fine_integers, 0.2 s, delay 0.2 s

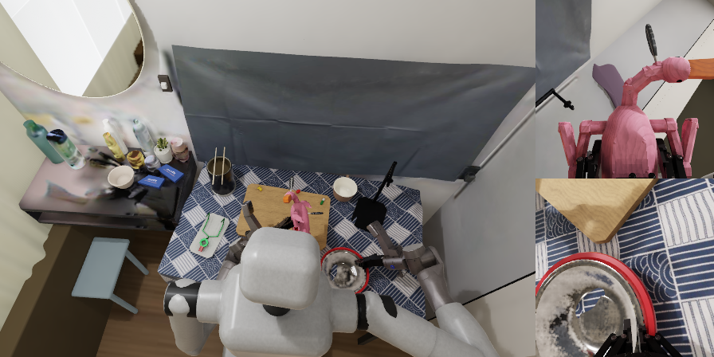R 261 -311 51, 21 52 -83, 54 -77 -34, 7. L 322 -64 278, 27 -75 60, -73 24 64, 62. Camera -181 10 1243, 56 4 -83, 7 -100 0
26067,-31063,5104,-25388,-6851,-4872,675,32165,-6368,27758,9565,-1449,9219,6165

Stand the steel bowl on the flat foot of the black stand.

26038,-30970,6306,-25385,-6843,-4845,0,32158,-6390,27742,9550,-1454,9232,2112
